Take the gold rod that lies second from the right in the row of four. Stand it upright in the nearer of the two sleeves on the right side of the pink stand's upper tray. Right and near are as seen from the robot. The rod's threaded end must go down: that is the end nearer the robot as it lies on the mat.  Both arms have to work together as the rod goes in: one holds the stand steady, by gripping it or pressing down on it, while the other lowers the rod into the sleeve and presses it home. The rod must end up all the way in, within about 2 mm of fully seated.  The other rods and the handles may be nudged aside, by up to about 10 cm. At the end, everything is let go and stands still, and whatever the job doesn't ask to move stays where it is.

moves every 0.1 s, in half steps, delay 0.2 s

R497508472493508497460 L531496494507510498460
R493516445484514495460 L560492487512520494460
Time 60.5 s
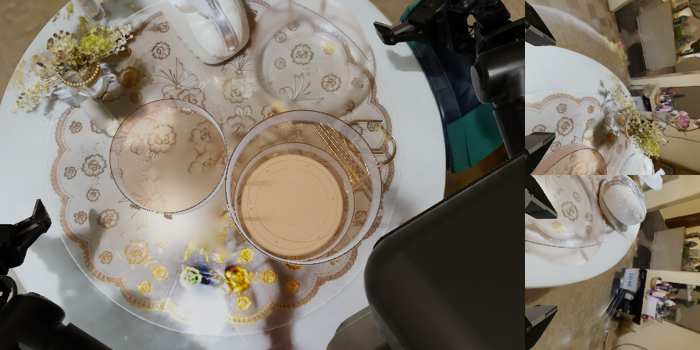C580 R559691367444559558570498571107e612655255 L390688274487557581599504513107e474654191

R483516435481514495460e500500472 L563498479511518493460
R486516435482514493460e505498475 L563496479512518494460e514494439
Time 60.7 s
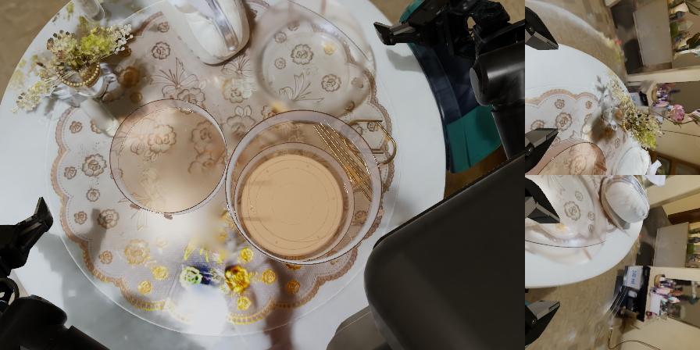C580 R559692362448564557574500567079e611655253 L396686273494553584600502505080e475655189

R489516432484514492460 L569494481512522494474e510490434
R487516433484514495460 L566502476508522496485
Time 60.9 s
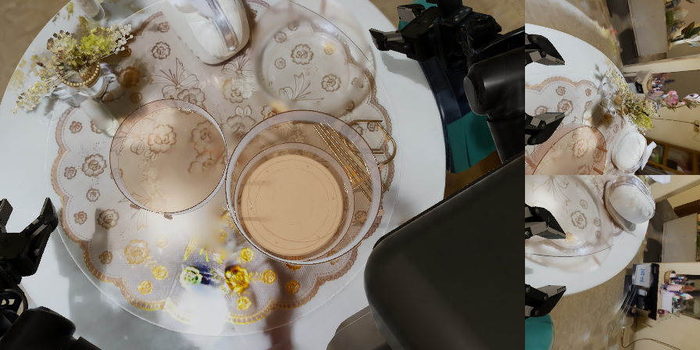C580 R559694356454569556578502562055e610655250 L402685272501548588600499499056e477654184

R485516433481514495470 L569498481512522494500
R487516433481516492483e479502478 L572496481513522493500e513488452
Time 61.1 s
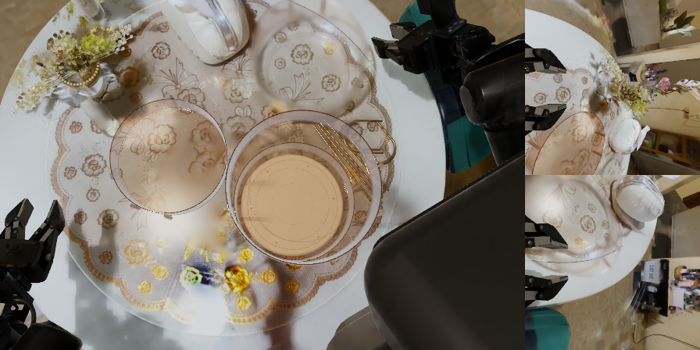C580 R558696349458573554582504558026e608655247 L409685270509545589600498491042e479654179

R484512438484514495493e481500479 L565496480511518493500e506484448
R488514436484514495500 L566500479508520496500
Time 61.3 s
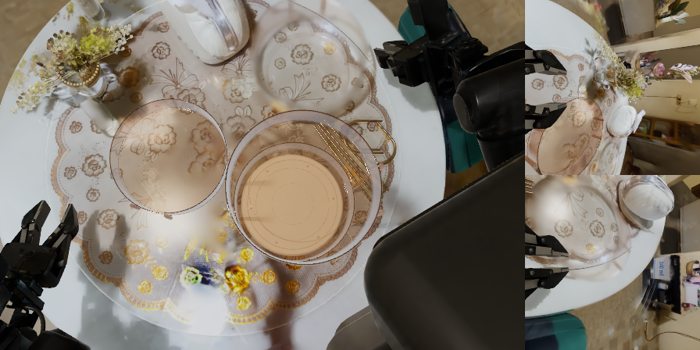C580 R557698342464578551585505552010e605655244 L416683269517539591598496483041e480653175

R487518430481516495500 L572496481512522494500
R485516433481514495500 L568496483512522494500
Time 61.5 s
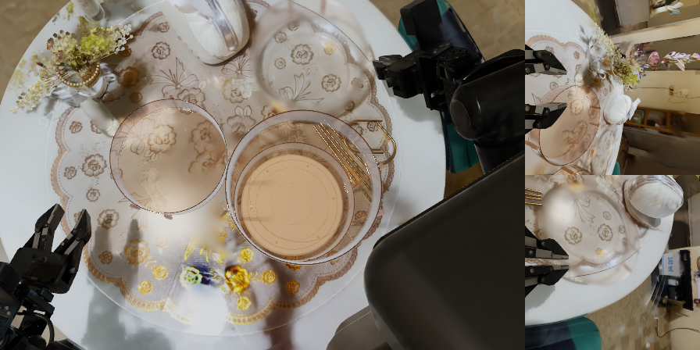C580 R557699336469582548588505547007e603656242 L423683267524536590597496476041e482652171

R498514442482516493500 L567498485511520493500e502484463
R502516440484518492500 L571496483513522493500e497482459
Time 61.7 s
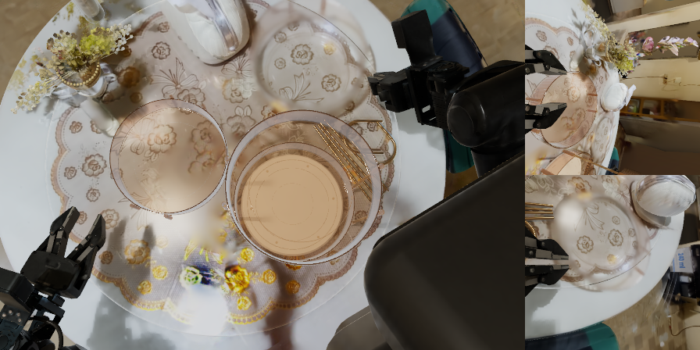C580 R554701329473586543590508542007e602655241 L430682265532531590595496468041e483651168

R506520438482518491500 L569502479509522495500
R509520435481516492500 L568502480511520493500
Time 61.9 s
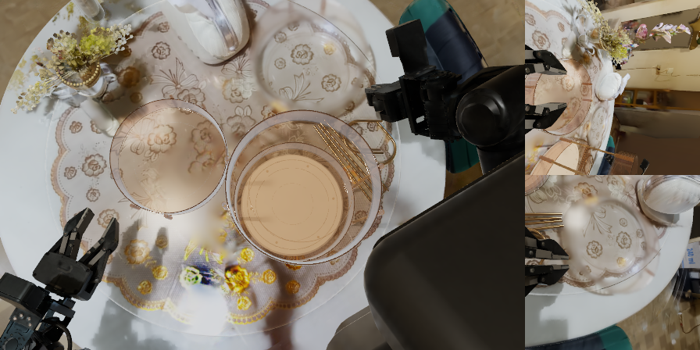C580 R553702323477589540593508536007e603655240 L437680264539525588592496460041e483650165

R512520435481514492500 L571496483513522493500
R512520440482512491500 L568498483511520493500e498488477
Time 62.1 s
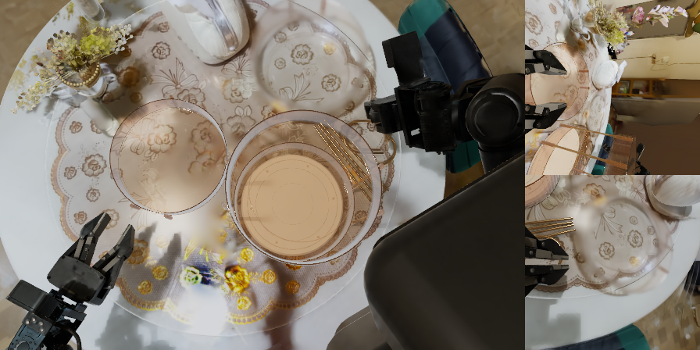C580 R553703316481592535595508530007e604655238 L443680262547521586588496453041e484649164

R509516441484496492500 L567496485511520493500e493486474
R509512438484482495500 L570498480511524493500
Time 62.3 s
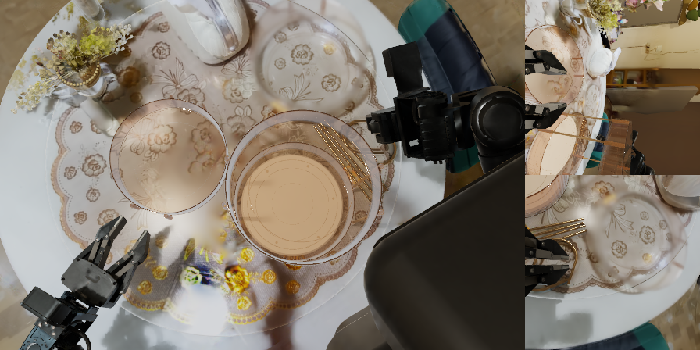C580 R554705310486594531597506525007e605654237 L451679261553515583585496447041e485648162

R511510445487480494500e535494508 L568498483511522493500
R517510447487482494500e547494512 L567496485512520494500
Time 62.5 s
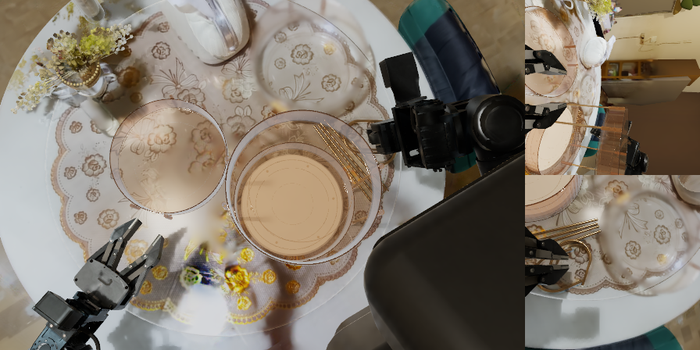C580 R555706304486596524595506532007e606654236 L458678259561510579579497439041e485648160

R524512442485478490500 L571494483513522493500e494490485
R523510444486478491500 L568494483512520492500e484488482
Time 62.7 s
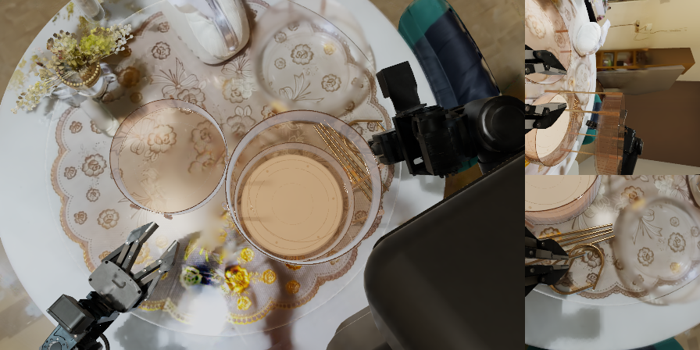C580 R556706299486597519593506537007e609654237 L464677257566506575575499434041e485647160

R518510443487478494500e559486522 L539502487505512497500
R524510442485478493500e571482530 L514504496
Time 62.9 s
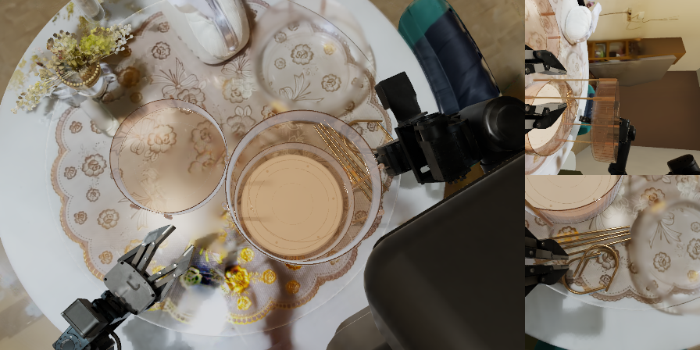C580 R558707293487598513590506544007e613653238 L471676256572500570570500428041e485647159

R527510447486480491500
R517506470492488494500 Le482490491
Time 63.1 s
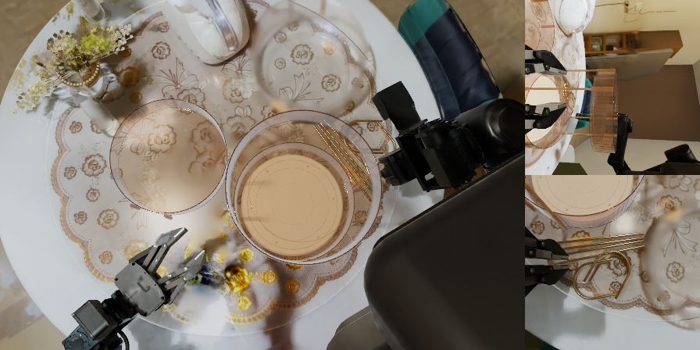C580 R559708287488599506586507550007e619651240 L472677255573500569569500427041e484646158

R510504475495490496500e543484527 Le480490489
R510504472494490498500e550480533 L503504497
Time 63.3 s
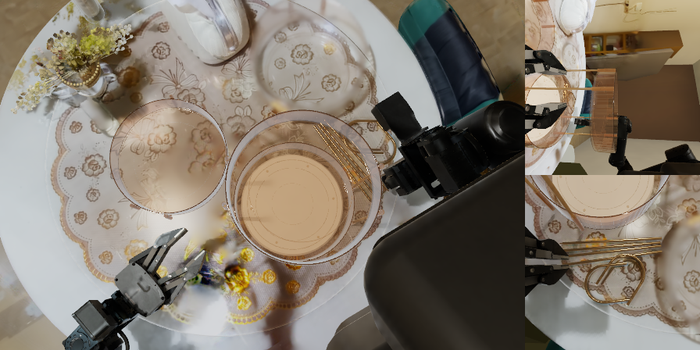C580 R561708284490599503584507554007e623650242 L472676255572499569569501428041e483646158

R517504473494488495500
R512504476494490498500
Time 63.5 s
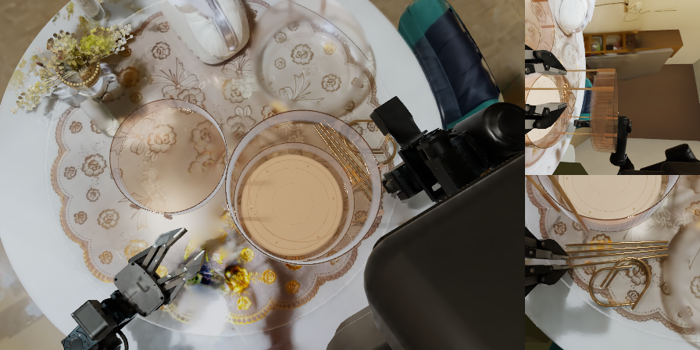C580 R562709281490600501582507556007e627649245 L473677255573500568568501427041e482645157

R507504482497494497500e530484530
R505502484497494497500e537480537
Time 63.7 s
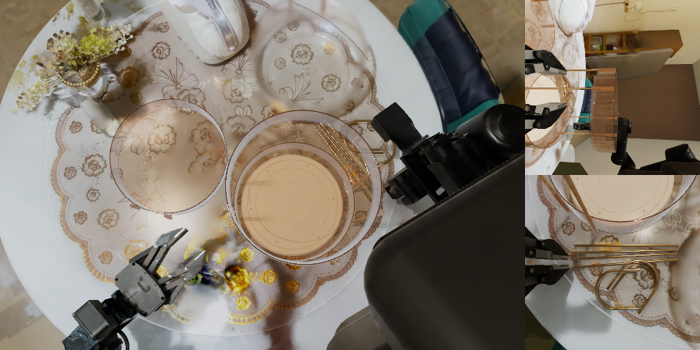C580 R563709279491600498580508559007e630647247 L473677255573499568568500427041e482645157

R509500486497492497500
R506500487496494499500
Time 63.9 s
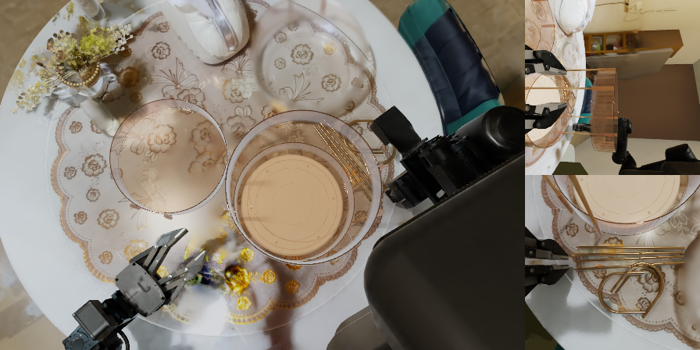C580 R564709277492600497580508560007e632646249 L473677255573500568568500427041e482645157

R504502488497494497500e523484532
R505502491e527480540 Le489494494
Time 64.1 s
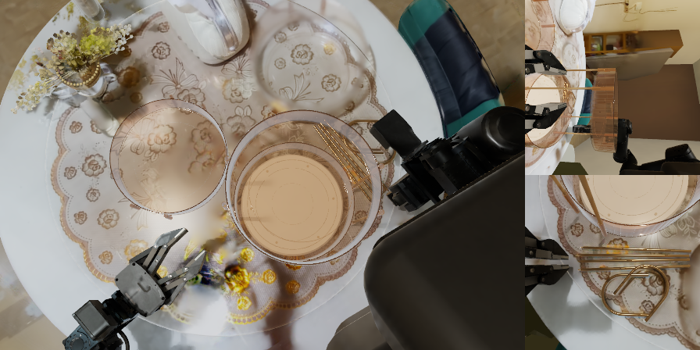C580 R564709276492600495579509561007e635645252 L473677255573500569569500427041e482645157

R504500498 Le491494495
hold
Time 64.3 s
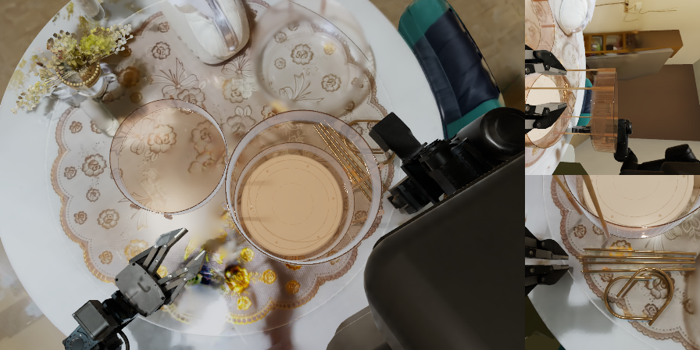C580 R565709275493600494578509562007e636643255 L472677255573499569569501427041e481645157

hold
hold
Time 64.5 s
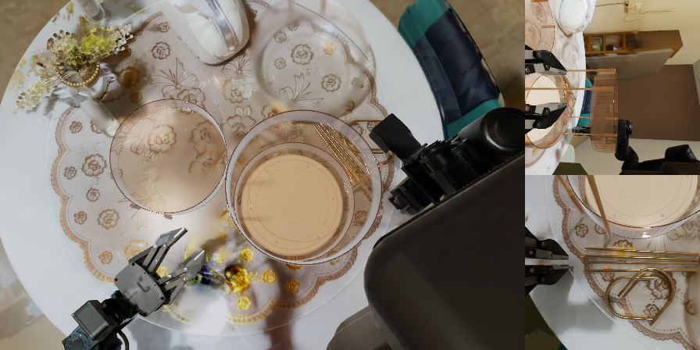C580 R565709275494600494577508563007e637643256 L473677255573499569569501427041e480645157

hold
R482508519501500498500 L522500520
R466516539503502497500 L543500540
R459516547504502498500e471510561 L549494545
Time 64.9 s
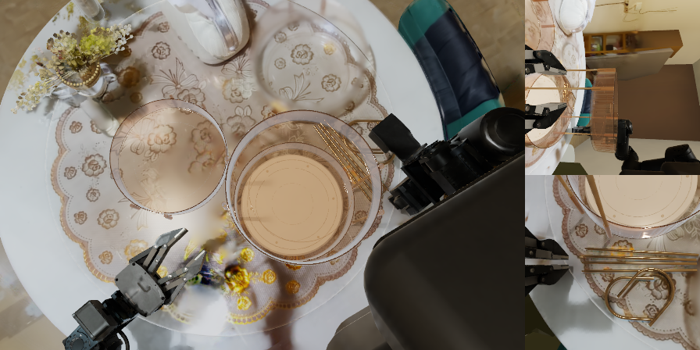C580 R564710276494600494577508563007e636644258 L474678256573500569569500427041e481645157

R468516533e486500558 L540492540
R487516523503498497500 L532494534
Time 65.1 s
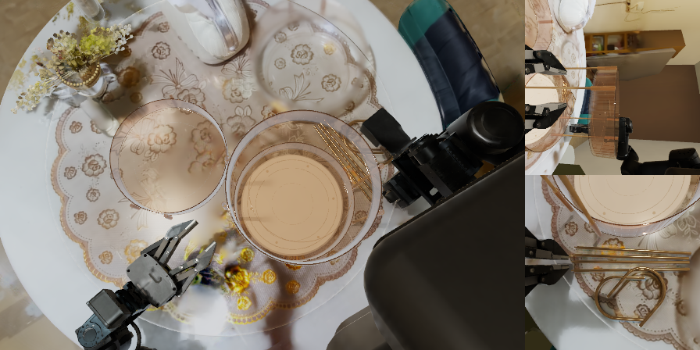C580 R559712280495600495579507562007e633645262 L479678260573500569569500427041e483646158

R491514514 L526494529
R491512511 L522494523
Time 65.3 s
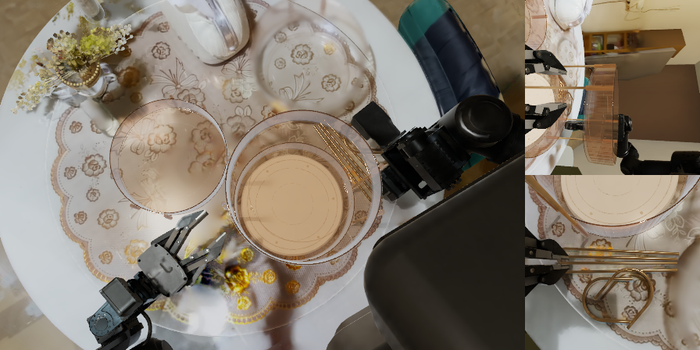C580 R558714282496600496578506562007e632645266 L482677264573500569569500427041e484647159

R491510508e500494526 L518496519
R493508505501500498500e504490529 L513496516e492500501
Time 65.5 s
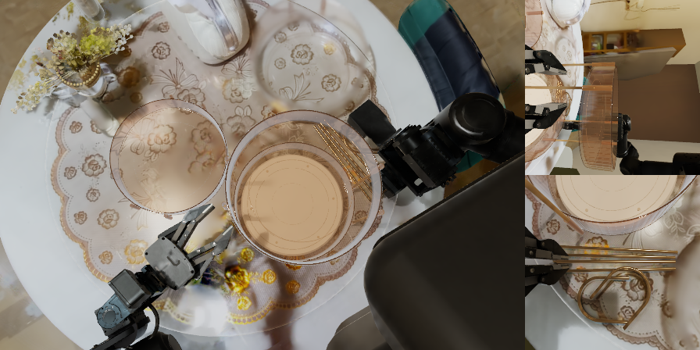C580 R557715284496600496578505562007e631645268 L484677266573500569569500427041e484647160

R498508509 L510496513e487498500
R498506506 L510496510
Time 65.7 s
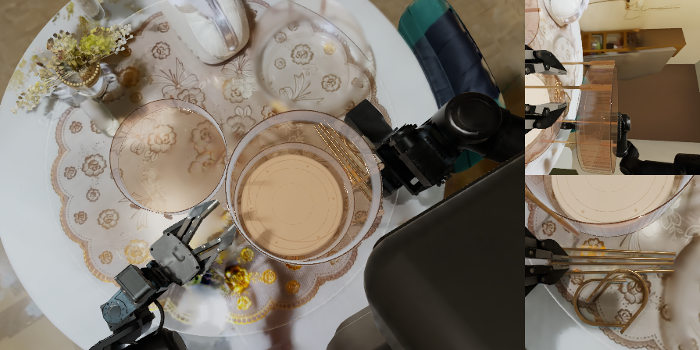C580 R556716284496600497578505562007e631645270 L486677267572500569569500428041e484647160

R497504503 L508496509
R497508500 L502496507
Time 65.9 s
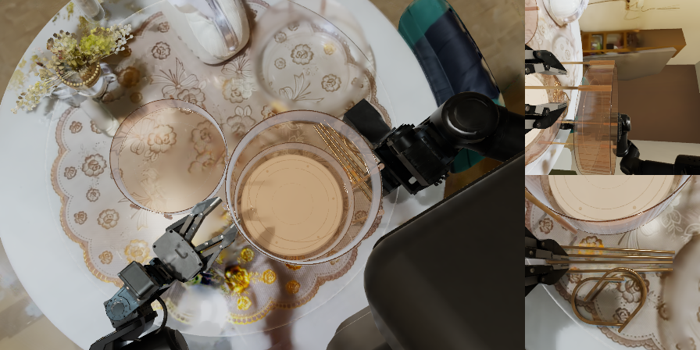C580 R556716285497600497578504562007e631644271 L487677268573500569569500427041e484647160

R498512499e505492517 L499496504
R498510499e508490519 L499496504
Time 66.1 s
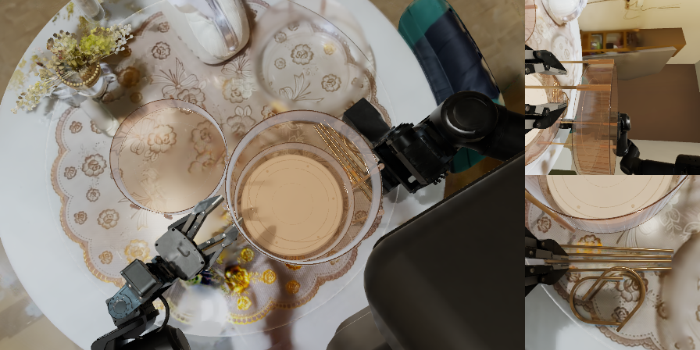C580 R556717285497600497578504562007e631644272 L487677268573500568568500427041e483647161

R505504504 L500496503
L500496503
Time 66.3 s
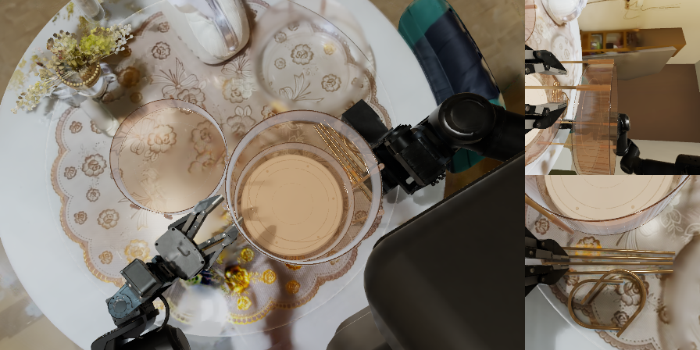C580 R556718285497600497578505562007e631644273 L487677268573500568568500427041e483647161

hold
hold
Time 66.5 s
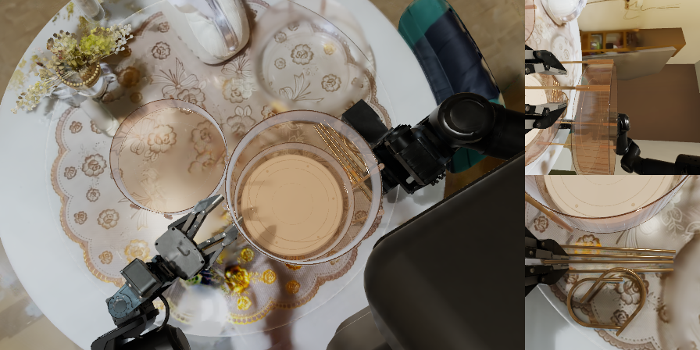C580 R556718285497600497578504562007e631643274 L487677269573500569569500427041e483648161

hold
R500504500
R500508500
R500508500
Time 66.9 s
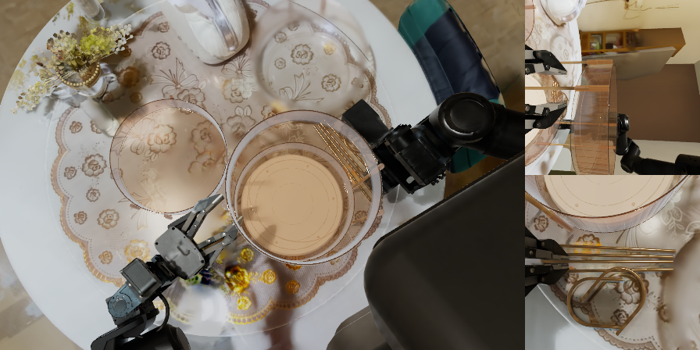C580 R556718285497600497578505562007e631643274 L487677269573500569569500427041e483648161

R500508500
R496504505
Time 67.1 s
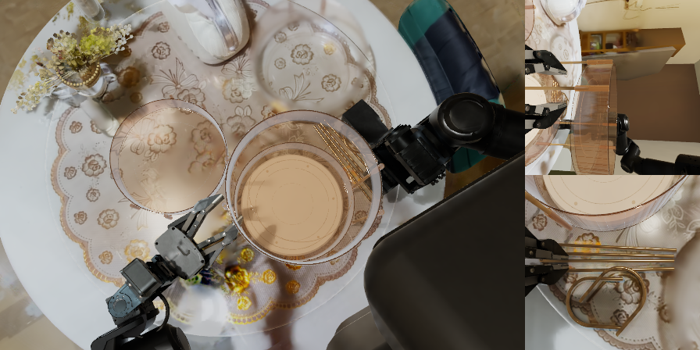C580 R556719285497600497578504562007e631643274 L487677269573500569569500427041e483648161

R495502509e497496516
R494502511e498494519
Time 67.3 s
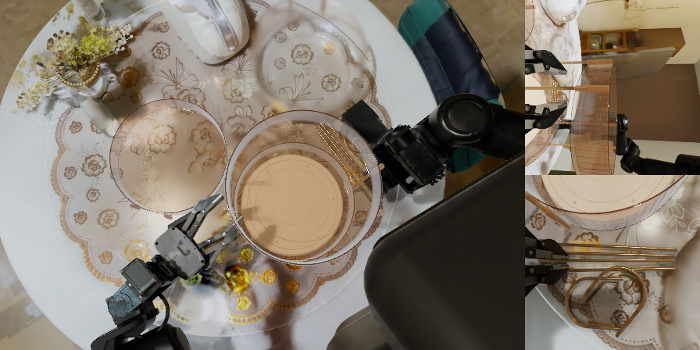C580 R556719285497600497578505562007e631643274 L487677269573500569569500427041e483648161

R494500513
R491500514
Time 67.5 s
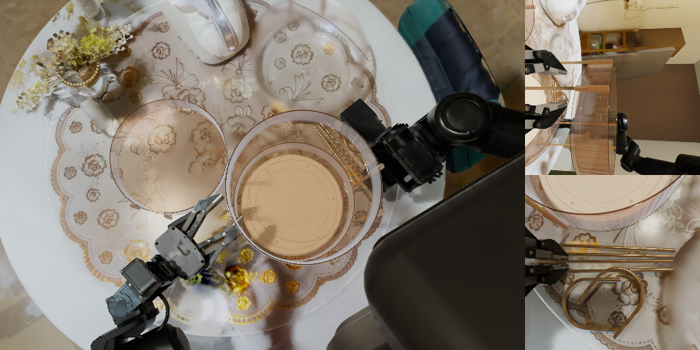C580 R555720286497600497578505562007e630643276 L487677269573500569569500427041e483648161

R493500512
R491500511
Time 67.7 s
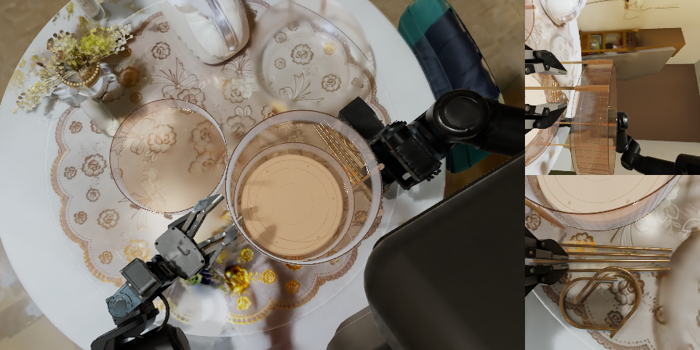C580 R554720287497600497578505562007e630643277 L487677269573500569569500427041e483648161

R491500511
R491500511e495496516
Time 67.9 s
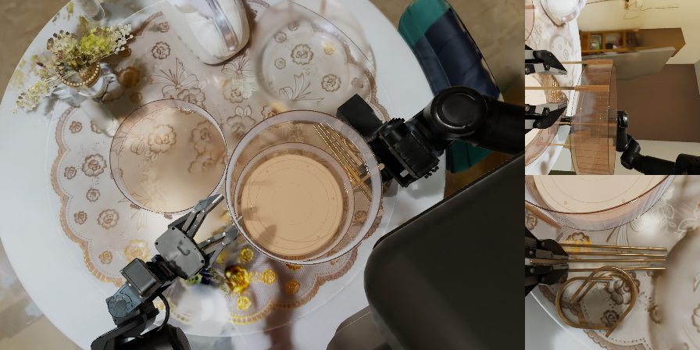C580 R554720288497600497578505562007e629643278 L487677269573500569569500427041e483648161

R495502506e500494516
R499506502
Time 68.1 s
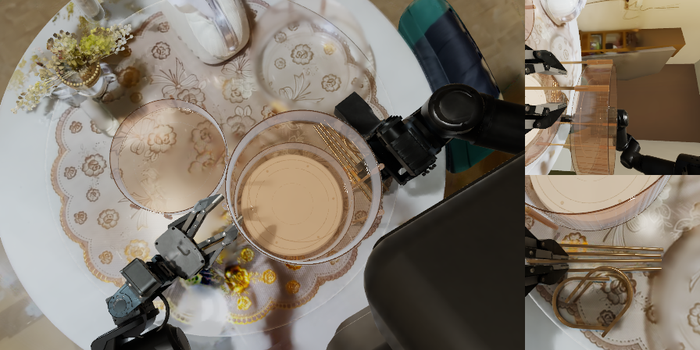C580 R553720289497600497578505562007e628643279 L487677269573500569569500427041e483648161

R500506500
R500506500
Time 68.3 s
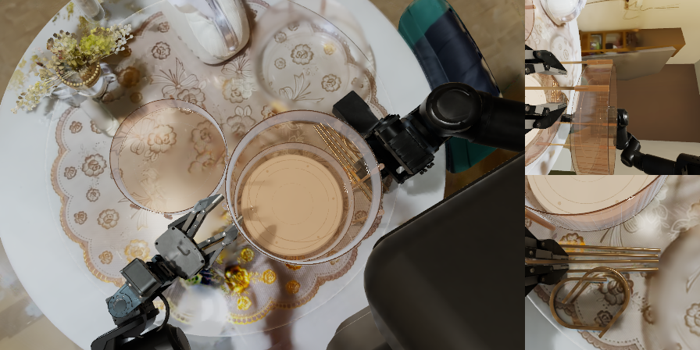C580 R552720289497600497578504562007e628643280 L487677269573500569569500427041e483648161

R500506500
R500500500
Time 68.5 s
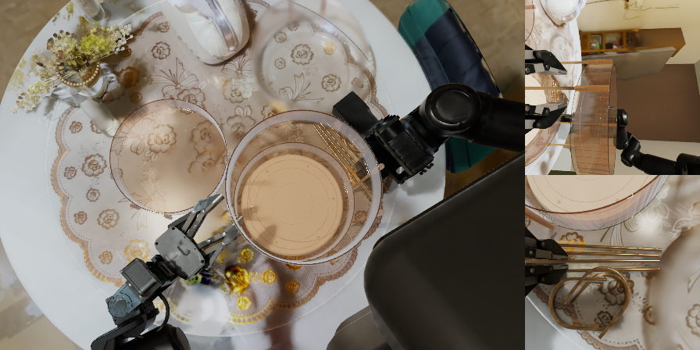C580 R553720289497600497578504562007e628643280 L487677269573500569569500427041e483648161

hold
hold
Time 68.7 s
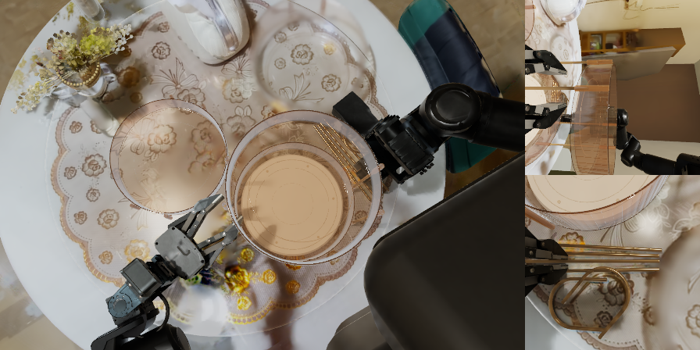C580 R553720289497600497578504562007e628643280 L487677269573500569569500427041e483648161

hold
R500500500500500500493 L500500500500500500460
R500500500500500500493 L500500500500500500460
L500500500500500500472
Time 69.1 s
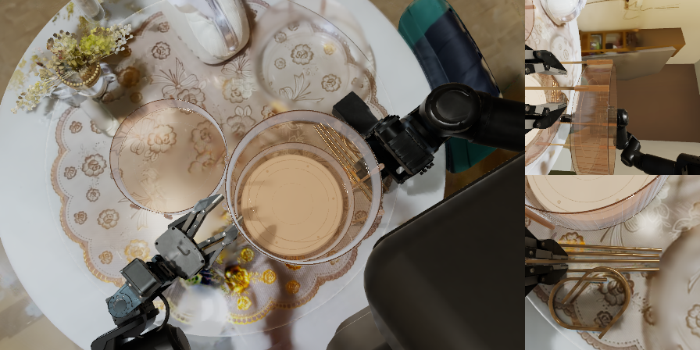C580 R553720290497600497578504562004e628643280 L487677269573500569569500427029e483648161

L500500500500500500492
hold
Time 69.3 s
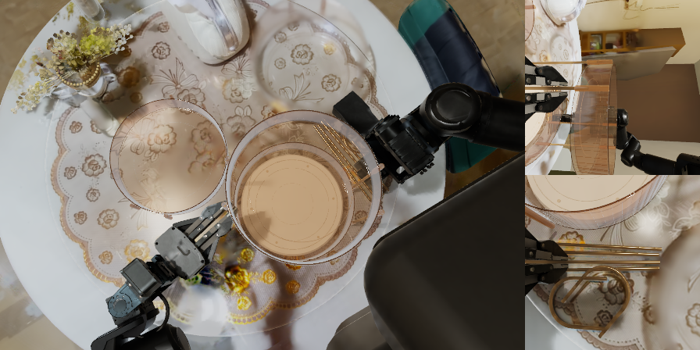C580 R553720290497600497578504562004e628643280 L487677269573500569569500427005e483648161

hold
hold
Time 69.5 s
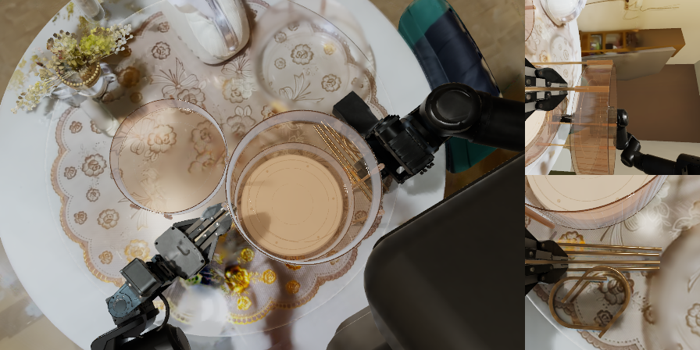C580 R553720290497600497578504562004e629642280 L487677269573500569569500427005e483648161

hold
R499460502507500513496
R500420503513500526496
R515416510524500525496
R521434512530498520496
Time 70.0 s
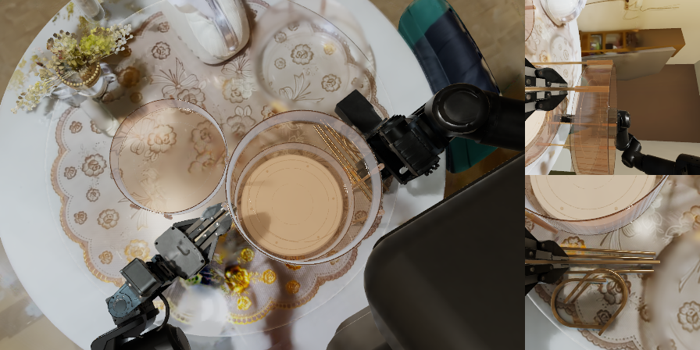C580 R551712290487599501577509563004e634639279 L487677269573500569569500427005e483648161

R522440505530496520496
R522440505530498520496
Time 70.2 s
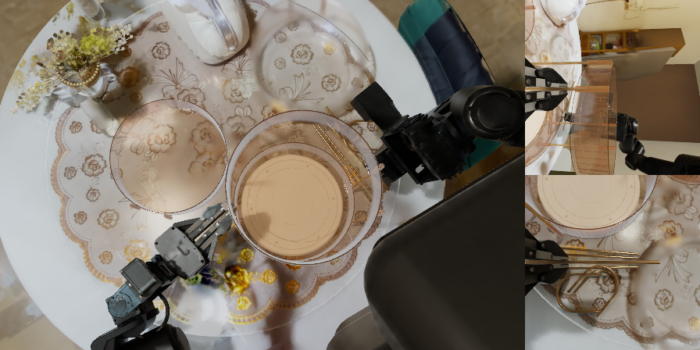C580 R553705292480597513577507564004e641634277 L487677269573500569569500427005e483648161

R524440502529498518496
R524442499529498518496
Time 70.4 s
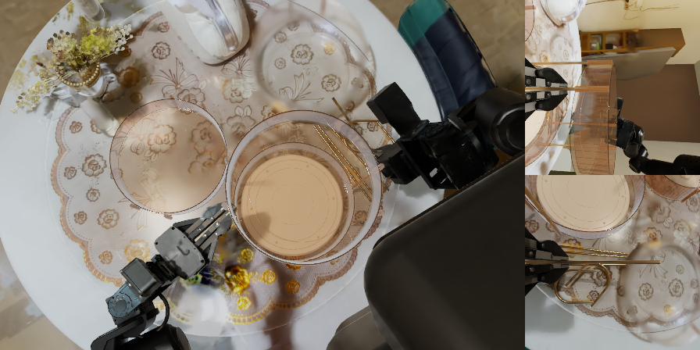C580 R554699295472593525576506565004e648628275 L487677269573500569569500427005e483648161

R521442496529498518496
R519444490527496517496
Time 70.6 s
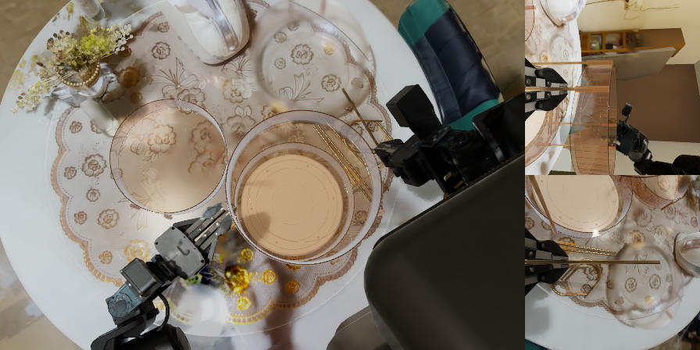C580 R555692296465586536575504566004e654620274 L487677269573500569569500427005e483648161

R515444481523492519496
R510442478520490519496
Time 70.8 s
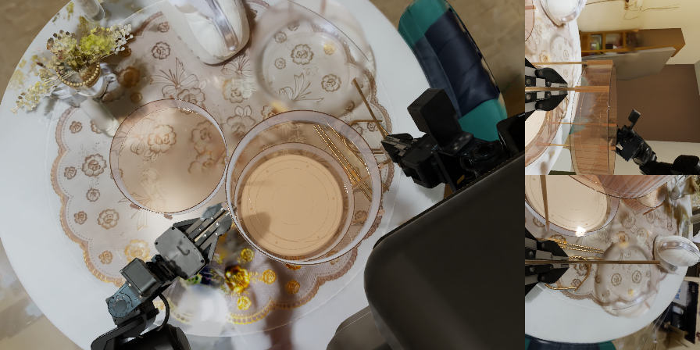C580 R556685297458578546575501567004e659612274 L487677269573500569569500427005e483648161

R504440470516484521496e510414544
R498438465515480523496
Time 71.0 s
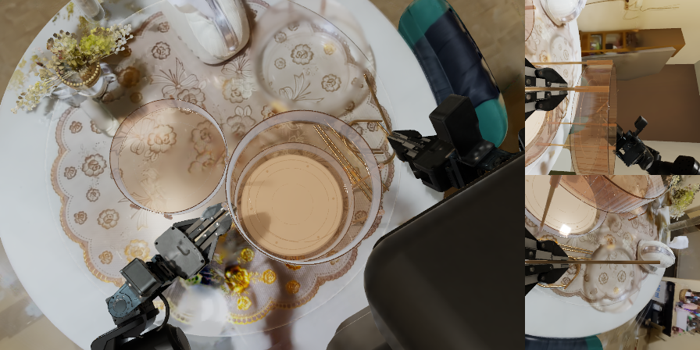C580 R557678297450570551573501569004e661603276 L487677269573500569569500427005e483648161

R494440459515478523496
R489444453514478521496
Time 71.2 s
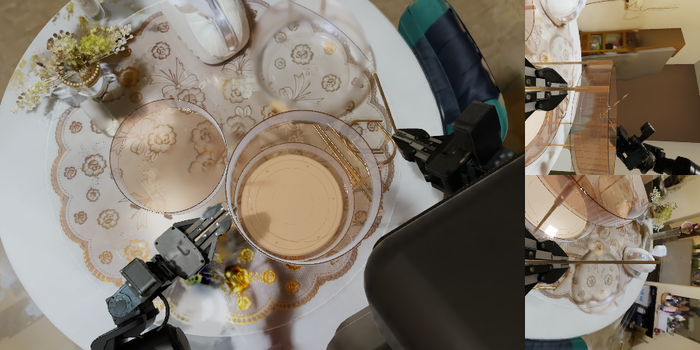C580 R555670295440560553568503573004e660595284 L487677269573500569569500427005e483648161

R486444450514476521496
R489440460515478523496
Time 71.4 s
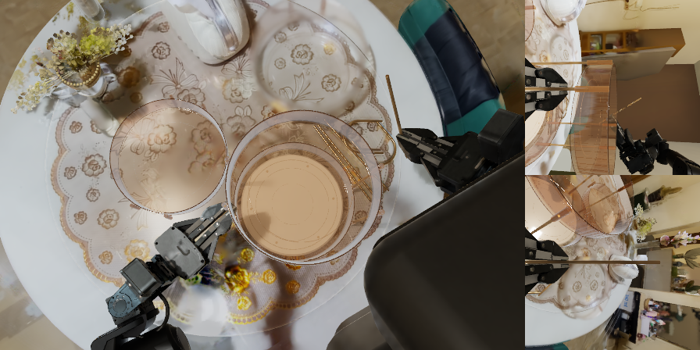C580 R554663291431551552562504578004e656590294 L487677269573500569569500427005e483648161

R487436469517480524496
R484434472518480525496
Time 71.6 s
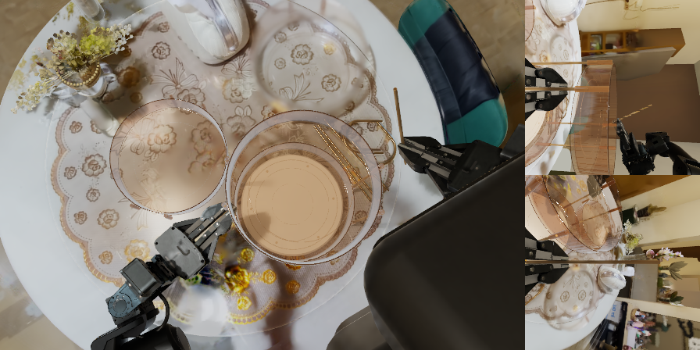C580 R552656287423541549555505583004e652587300 L487677269573500569569500427005e483648161

R484432472518480525496
R484432472518482525496
